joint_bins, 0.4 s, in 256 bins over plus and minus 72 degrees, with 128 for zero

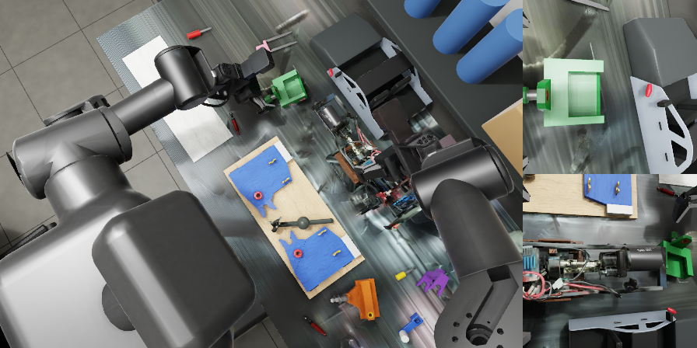R joints -117 -12 138 -87 -85 22 32, 481 -5 207, -2 35 -94, 100 1 -2, 107. L joints 15 27 8 -123 18 61 -13, 404 315 67, 64 -16 -75, -26 -97 -1, 107. Camera 157 -29 1026, 10 16 -98, 84 -55 0

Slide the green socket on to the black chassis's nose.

126 130 131 128 126 126 128 255 128 128 128 128 128 128 128 255
